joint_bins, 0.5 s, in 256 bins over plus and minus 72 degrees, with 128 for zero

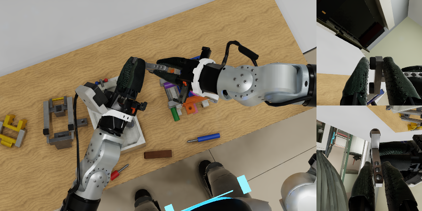R joints -106 -75 80 -25 -64 -33 19, 317 -24 272, 63 56 -54, -73 66 -17, 10. L joints -31 44 -28 -21 -96 6 10, 350 13 250, 72 -67 20, -57 -40 71, 16. Camera 85 78 951, 24 -10 -97, -38 -92 0

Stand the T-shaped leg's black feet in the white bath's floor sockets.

128 128 128 129 129 128 129 0 127 128 128 128 128 128 129 104
